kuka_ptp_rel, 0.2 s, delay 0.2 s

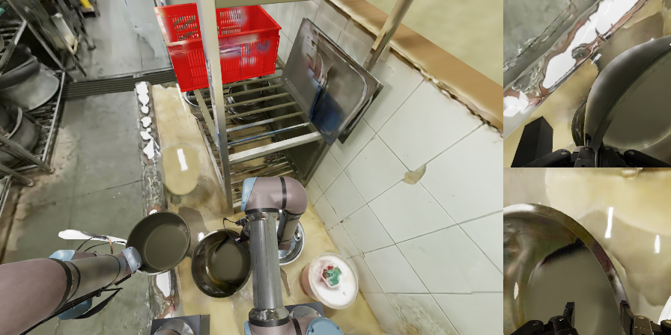R joints 88 -10 113 -186 -73 155, 401 -22 142, -12 29 -95, 37 -88 -31, 52. L joints 120 -66 141 -154 -110 152, 258 419 459, 1 -39 -92, 87 -46 20, 4. Camera 133 -9 1432, 53 -8 -85, -8 -100 4

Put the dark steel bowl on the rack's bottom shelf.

R: PTP_REL {A1 0.53, A2 0.84, A3 -1.69, A4 2.03, A5 -0.73, A6 -3.56}
R: GRIP(52.1)
L: GRIP(0.0)
